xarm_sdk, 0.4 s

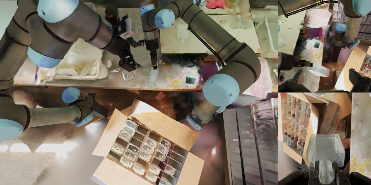R 192 -63 313, -56 -23 -80, 83 -7 -56, 28. L 72 34 602, 15 -56 -82, -98 -18 -5, 88. Camera -218 11 1063, 30 2 -96, 6 -100 0
right.set_servo_cartesian([192.0, -62.6, 313.5, -145.1, 13.4, 94.2])
right.set_gripper_position(269)
left.set_servo_cartesian([72.0, 34.4, 602.1, -176.2, -35.0, -82.0])
left.set_gripper_position(850)

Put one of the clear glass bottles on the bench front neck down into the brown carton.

right.set_servo_cartesian([179.3, -63.8, 335.8, -129.7, 10.3, 86.6])
right.set_gripper_position(3)
left.set_servo_cartesian([72.0, 34.4, 602.1, -176.1, -35.0, -82.0])
